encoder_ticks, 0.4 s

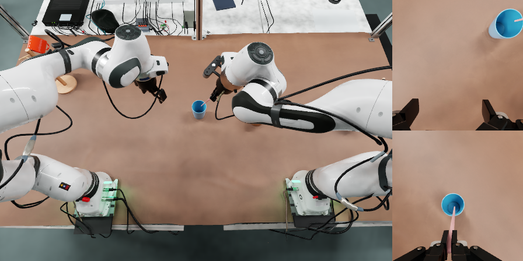R joints 19 -10 33 -131 9 143 -6, 352 -58 301, 22 27 -94, 80 -60 2, 8. L joints -23 -13 -19 -132 -4 120 -7, 355 209 277, 0 0 -100, -54 -84 0, 89. Camera -94 15 1038, 36 1 -93, -1 -100 -1
2267,1929,2425,556,2145,3675,1985,8,1791,1905,1832,543,2004,3410,1973,89

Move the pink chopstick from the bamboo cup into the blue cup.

2258,2023,2445,529,2079,3789,2038,0,1791,1905,1832,543,2004,3410,1973,89
